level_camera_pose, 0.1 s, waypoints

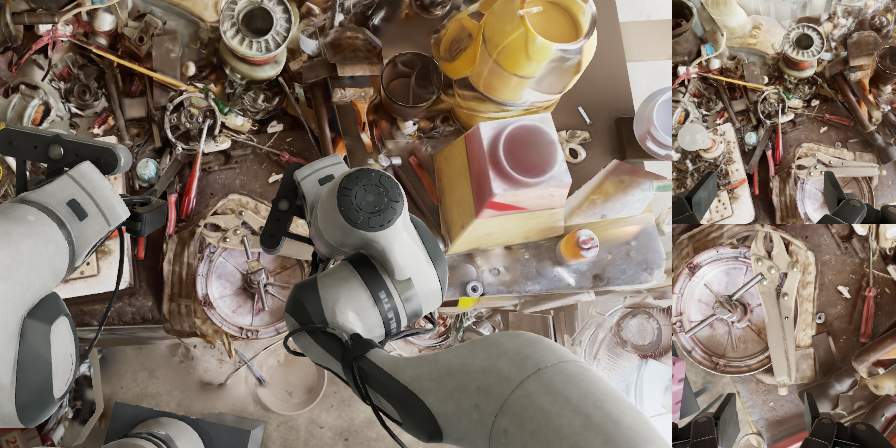R -17 1036 193, -15 99 5, 34 0 94, 60. L -260 806 218, 8 87 49, 98 1 -19, 89. Camera 1212, 0 98 21, 100 0 0
R496759298485599505534500594060 L435702304508587549598501481089

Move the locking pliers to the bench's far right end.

R488763303483598505525500597060
